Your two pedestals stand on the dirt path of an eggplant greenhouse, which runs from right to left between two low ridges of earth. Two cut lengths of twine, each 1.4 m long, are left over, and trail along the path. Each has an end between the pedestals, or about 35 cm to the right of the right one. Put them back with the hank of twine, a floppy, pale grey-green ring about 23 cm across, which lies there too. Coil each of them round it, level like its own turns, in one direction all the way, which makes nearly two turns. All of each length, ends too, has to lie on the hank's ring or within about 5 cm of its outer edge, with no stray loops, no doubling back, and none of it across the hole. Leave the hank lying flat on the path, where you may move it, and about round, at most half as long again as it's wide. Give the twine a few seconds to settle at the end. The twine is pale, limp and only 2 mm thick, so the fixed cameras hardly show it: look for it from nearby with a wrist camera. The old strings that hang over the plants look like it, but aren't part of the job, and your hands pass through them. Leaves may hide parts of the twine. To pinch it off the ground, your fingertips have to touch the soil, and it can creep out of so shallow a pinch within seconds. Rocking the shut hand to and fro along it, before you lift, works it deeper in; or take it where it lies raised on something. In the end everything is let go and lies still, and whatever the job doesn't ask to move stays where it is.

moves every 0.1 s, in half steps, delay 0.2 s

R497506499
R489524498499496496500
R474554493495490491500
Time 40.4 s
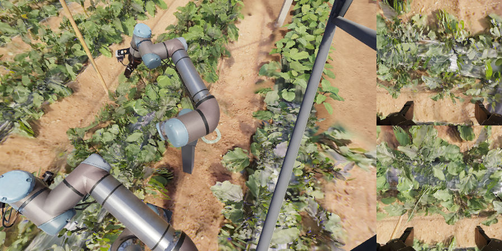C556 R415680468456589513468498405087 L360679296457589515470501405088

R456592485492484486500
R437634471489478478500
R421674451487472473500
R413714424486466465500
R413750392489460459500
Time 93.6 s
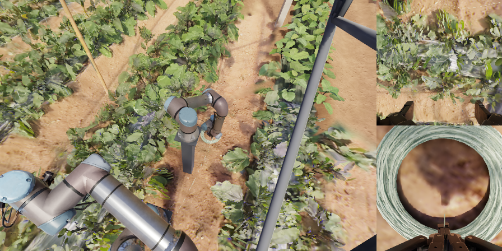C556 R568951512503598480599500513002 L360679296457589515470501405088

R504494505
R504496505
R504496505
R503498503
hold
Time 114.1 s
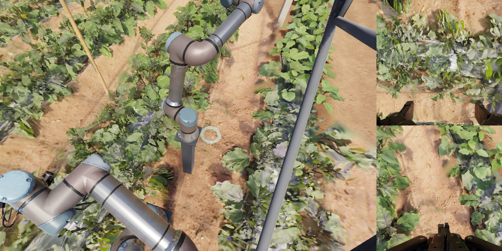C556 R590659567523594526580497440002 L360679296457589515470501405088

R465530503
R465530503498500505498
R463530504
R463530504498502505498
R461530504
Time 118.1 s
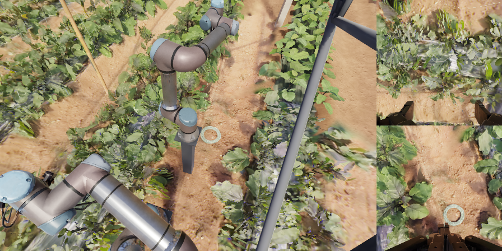C556 R550698560508599514577502436002 L360679296457589515470501405088

R477528473497502503498
R477530473
R476530471497502503498
R476530471
R476530471495502504498
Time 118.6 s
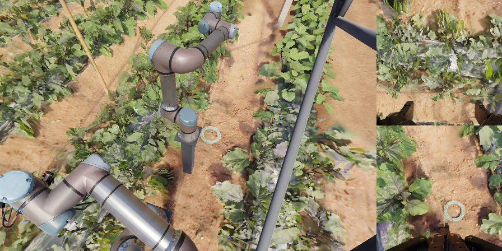C556 R547702556507599512576503436002 L360679296457589515470501405088

R479526474
R481528473
R482528470496502501498
R483528468
R485530467496502501498
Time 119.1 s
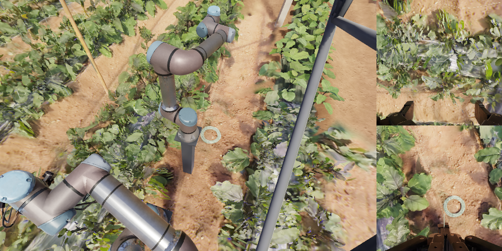C556 R543707551505599510576503435002 L360679296457589515470501405088

R484530465
R486530465497502503498
R486530465497502503498
R488528468
R490528468497502503498
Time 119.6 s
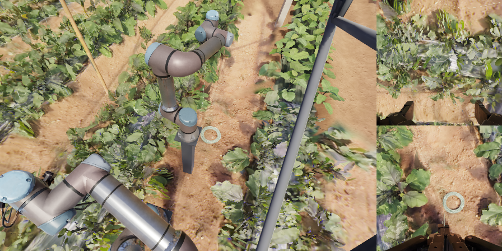C556 R541712547504600508575502434002 L360679296457589515470501405088

R491528467496504501498
R493528466
R494530464496504501498
R494530464
R494530464496504501498
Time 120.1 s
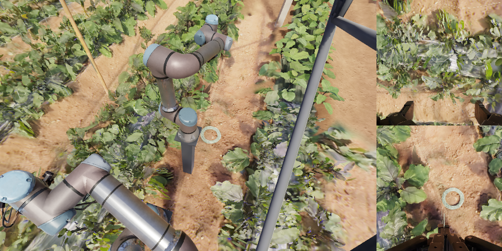C556 R539716542503600506575502433002 L360679296457589515470501405088

R494530464
R495528465496502501498
R498528467
R501528465496502501498
R503528464496504501498
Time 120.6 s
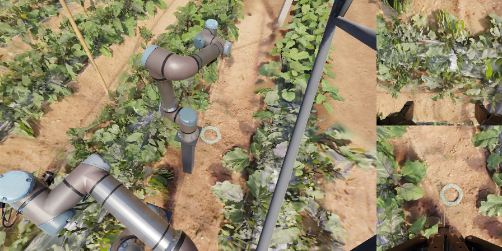C556 R538721536502600504573501432002 L360679296457589515470501405088

R503530463
R504530462496504501498
R504530462
R504530462496504501498
R504528466
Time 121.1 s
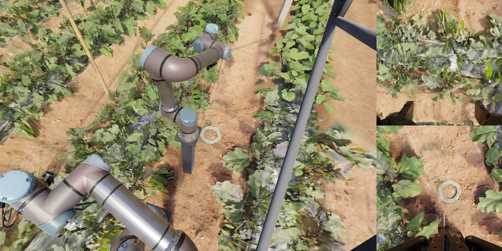C556 R539726531501600502572501431002 L360679296457589515470501405088

R506528466496504501498
R508528465
R510528464496504501498
R512530463
R512530463496504501498
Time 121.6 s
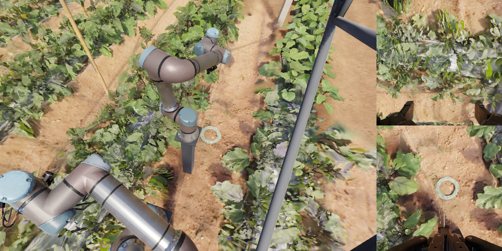C556 R539730525501600501571500430002 L360679296457589515470501405088

R512530465
R512530465496504500498
R513528467
R513528467496504500498
R516528468
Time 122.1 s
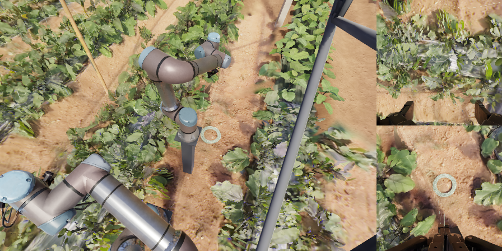C556 R541735520500600499570499428002 L360679296457589515470501405088

R517530467496504501498
R519530467
R522530468496504501498
R522530468
R522530468496504500498
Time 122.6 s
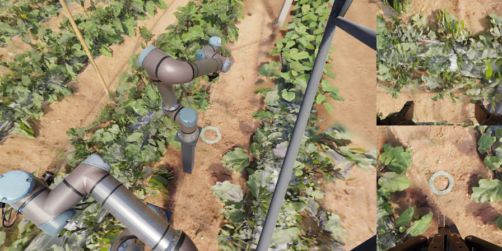C556 R543740515499600497569498427002 L360679296457589515470501405088

R518528469
R521528470496504500498
R521530472
R524530473496504501498
R526532473
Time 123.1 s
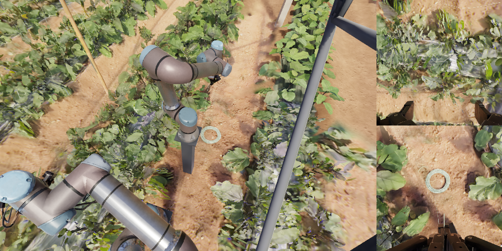C556 R546744511499600495567496426002 L360679296457589515470501405088

R528532472496504501498
R528532472
R528532472496504501498
R525530475
R527530477497504499498
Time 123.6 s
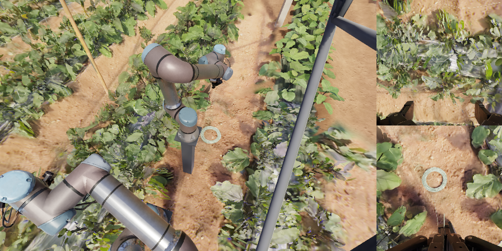C556 R550749506499600493566496425002 L360679296457589515470501405088

R528530478497506499498
R531530480497506499498
R533530479
R533532479496504501498
R533532479
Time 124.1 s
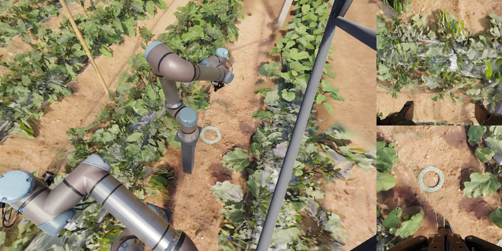C556 R554753503499600492564495423002 L360679296457589515470501405088

R533532479496504501498
R530528482
R530528484
R533530485498504501498
R534530487
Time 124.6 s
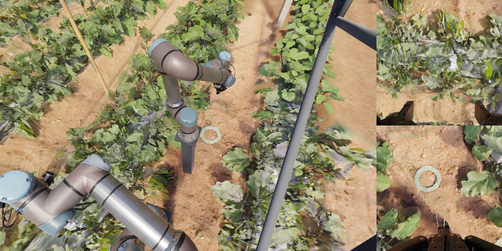C556 R559758500498599490563494422002 L360679296457589515470501405088

R535532486498504501498
R536532488498504501498
R536532488500504500498
R536532488499504498498
R532528490
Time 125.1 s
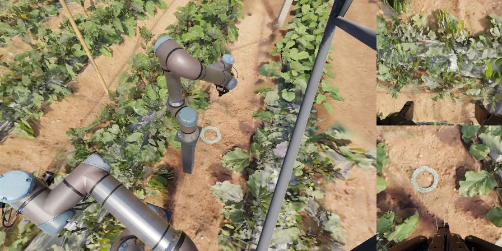C556 R564762498497599489561493421002 L360679296457589515470501405088

R533528491499504498498
R534528493
R536530494498504501498
R537530496
R540530497500504500498
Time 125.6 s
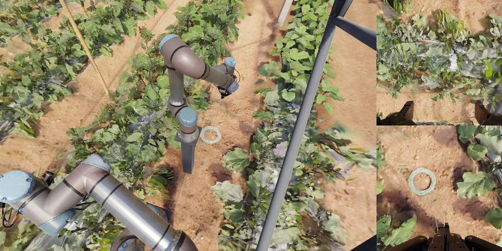C556 R569767497498599489560493420002 L360679296457589515470501405088

R542530497
R542530497500504500498
R536526499
R535526501500504500498
R536526503
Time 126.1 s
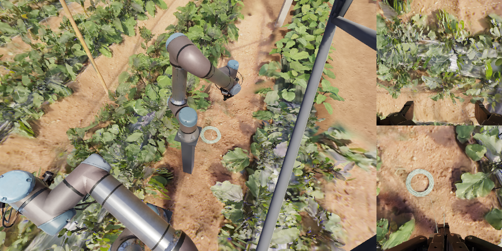C556 R574772496497599489558493419002 L360679296457589515470501405088

R538528504501504497498
R539530506
R542530507
R542530507
R540530508501504497498
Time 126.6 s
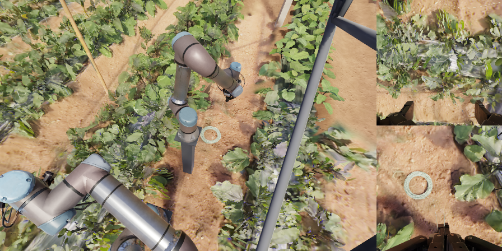C556 R579776496497599489557493418002 L360679296457589515470501405088

R534526506
R533524507
R529522508
R527520509
R525520510
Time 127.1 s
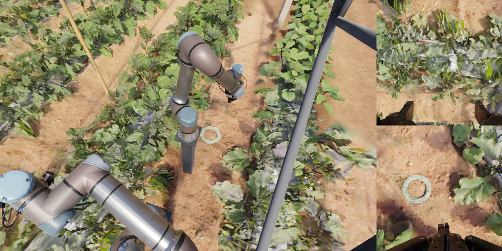C556 R584780497498599490556492417002 L360679296457589515470501405088

R523518510502502499498
R523516508
R521514509
R518512508
R516512509
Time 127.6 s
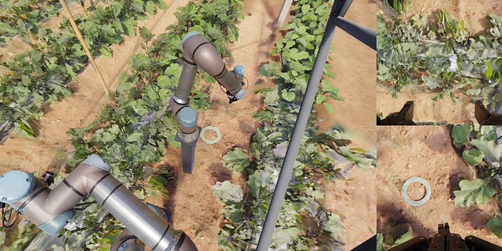C556 R588783499498599490555493417002 L360679296457589515470501405088

R516510507
R515510505502502499498
R513508506
R512508504
R510506505
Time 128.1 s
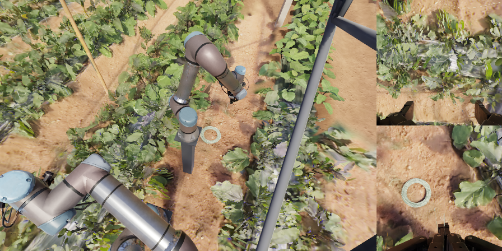C556 R590785500498600490555493417002 L360679296457589515470501405088

R510506505
R510504505
R510504505
R510504503
R508504503
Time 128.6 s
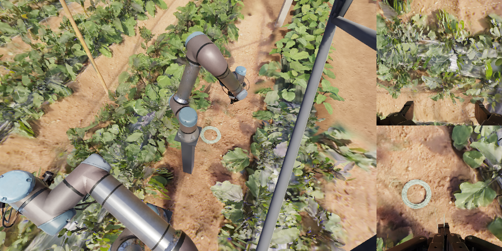C556 R591786500498600491554493416002 L360679296457589515470501405088

R508506503
R508506503
R508506505499502498498
R508504505
R508504505
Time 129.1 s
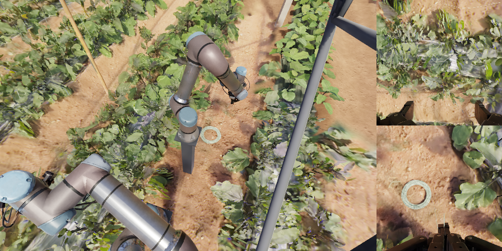C556 R592787500498600491554493416002 L360679296457589515470501405088

R508502503
R505502502
R505502502
hold
hold
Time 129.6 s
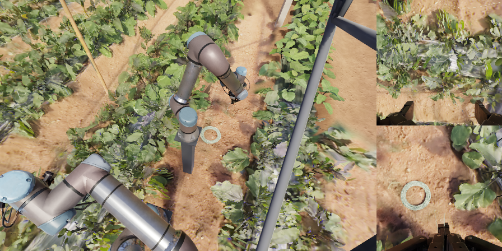C556 R593787501499600491554493416002 L360679296457589515470501405088

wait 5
R506506504502500499498
R513514510
R521522515504502499498
R525526520
R528530523
R530530523504502499498
R531532524
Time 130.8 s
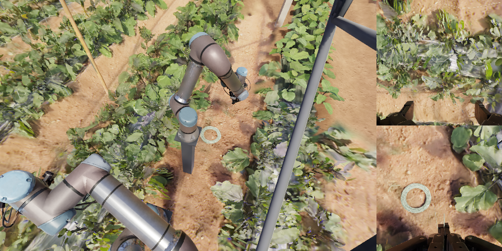C556 R595790503500600492553493416002 L360679296457589515470501405088

R525526520
R523526521501502497498
R522526524
R521528526503502497498
R522530528
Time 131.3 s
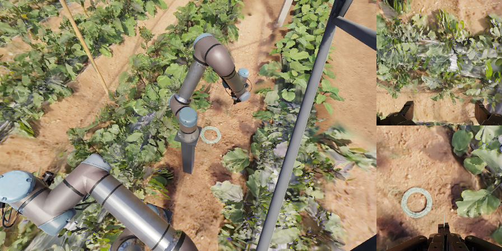C556 R600794506500600493552494415002 L360679296457589515470501405088

R522530530504502499498
R522532530504502499498
R523532532
R518526525504502499498
R517526528
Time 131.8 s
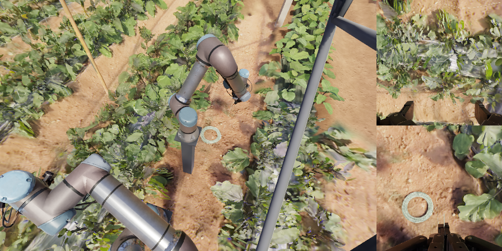C556 R603798510502600494552494415002 L360679296457589515470501405088

R515526528503502497498
R516528530
R517530532503502497498
R516532535
R516532535504502499498
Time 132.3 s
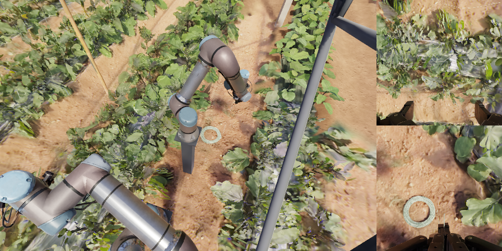C556 R606803515503600496551495414002 L360679296457589515470501405088

R516532535
R513526529
R510526531504502499498
R508526531
R507528534503502497498
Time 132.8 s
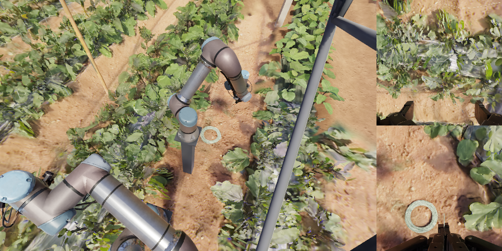C556 R608807519504600497550496413002 L360679296457589515470501405088

R507530536
R507532536503502497498
R506532538
R506532538504502499498
R506526532
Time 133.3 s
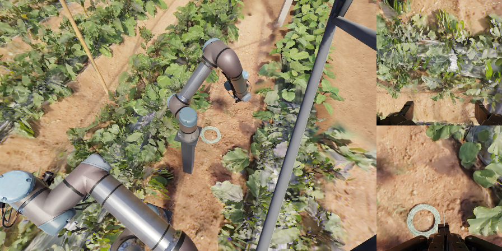C556 R609811525505600498549496413002 L360679296457589515470501405088

R503526531
R502526532504502499498
R499528535
R497530536503502497498
R497532537
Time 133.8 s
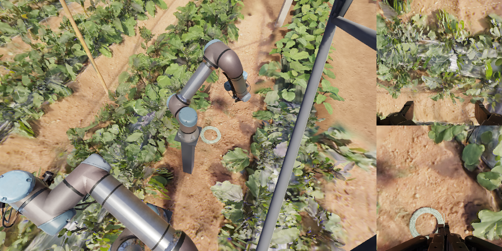C556 R610815530506600500548497412002 L360679296457589515470501405088

R497532537503502497498
R497532537
R499526530
R495526532504500499498
R493526531
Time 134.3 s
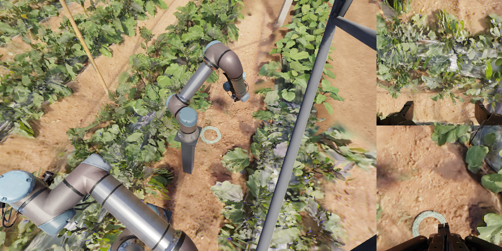C556 R610820535507600501547498412002 L360679296457589515470501405088

R491528533504500499498
R490530534
R488532537504502499498
R488532537
R488532537504502499498
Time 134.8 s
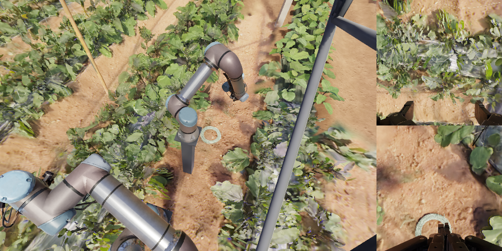C556 R609824540508600503547499412002 L360679296457589515470501405088

R490526530
R487526528
R486528529504502499498
R484530530
R482530531
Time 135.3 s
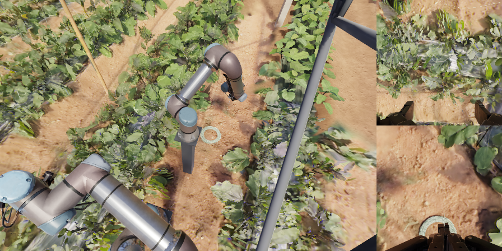C556 R608828545509600504546500411002 L360679296457589515470501405088

R480532531504502499498
R481532533
R481532533
R485526527
R482526524502500499498
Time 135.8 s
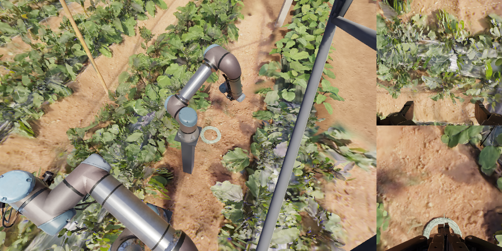C556 R605833550510599506546501411002 L360679296457589515470501405088

R479526523504500499498
R475530525
R473530525
R474532527504502499498
R474532527
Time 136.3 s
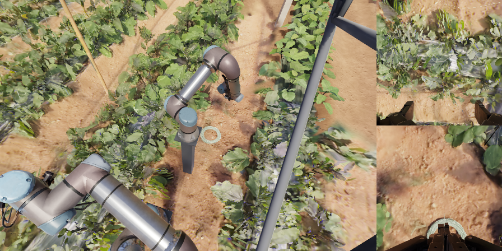C556 R602837554510599507546502411002 L360679296457589515470501405088

R472532528
R476526522
R476528520
R475528518502502499498
R472530517
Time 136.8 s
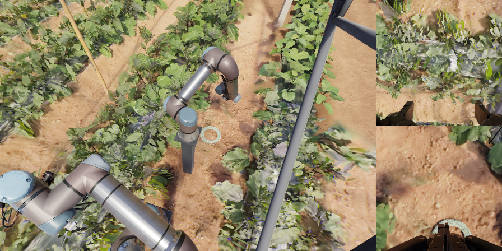C556 R598841558511599508545503411002 L360679296457589515470501405088

R470532518
R469532519501502497498
R467532519
R467532519503502497498
R474526516
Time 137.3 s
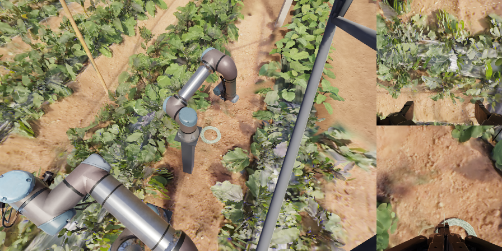C556 R594846561512599509544503410002 L360679296457589515470501405088

R473526513
R470528512
R468530510
R466532511
R466532511502502499498
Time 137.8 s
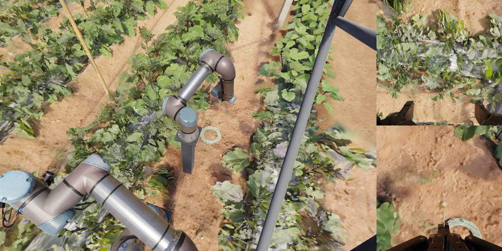C556 R590850563513599510543504410002 L360679296457589515470501405088

R464532512
R464532512
R469526510
R470528505
R469528503502500499498
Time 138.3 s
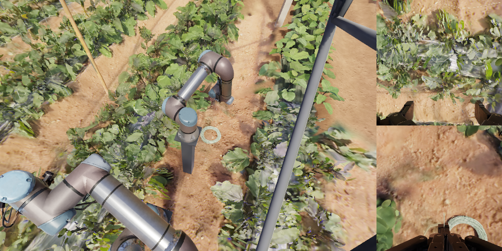C556 R585855565513598511543504410002 L360679296457589515470501405088

R467530502
R464532501
R461534500502502499498
R461534500
R461534500
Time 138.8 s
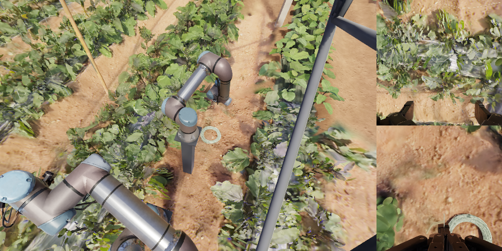C556 R580859566514598512543505410002 L360679296457589515470501405088

R468528500
R467528498
R466528496
R465530492502502499498
R462532491
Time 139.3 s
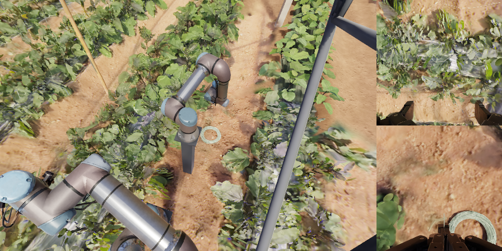C556 R575863566514598512542505409002 L360679296457589515470501405088

R462532491
R462534491
R462534491
R467528491
R468528489
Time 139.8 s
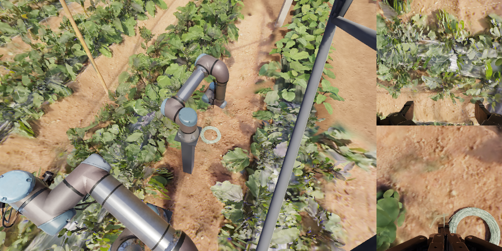C556 R570868566515598513541506409002 L360679296457589515470501405088

R467528487500502500498
R466530485
R466532483
R465534481
R465534481502502499498
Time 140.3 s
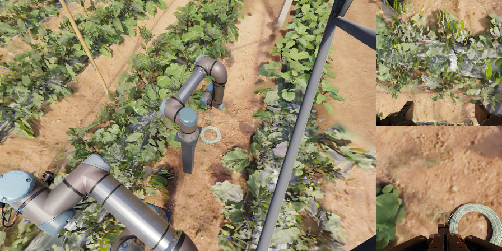C556 R565872564515598513541506409002 L360679296457589515470501405088

R465534481
R470528484
R470528484
R471528481500502500498
R470530477
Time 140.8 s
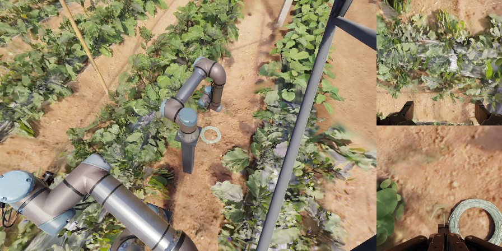C556 R560877562516598514540507409002 L360679296457589515470501405088

R469532476
R469534476499502498498
R468534474
R468534474
R474528478
